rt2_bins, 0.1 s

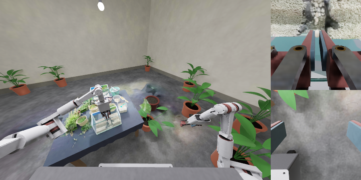R 462 -408 137, 31 1 -95, -2 -100 -2, 78. L 543 256 112, -10 -6 -99, 46 -89 1, 6. Base. Camera 106 1 716, 84 0 -55, 0 -100 0

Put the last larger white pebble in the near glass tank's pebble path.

0 128 128 128 128 128 128 0 127 127 123 128 128 128 242 128 128 128
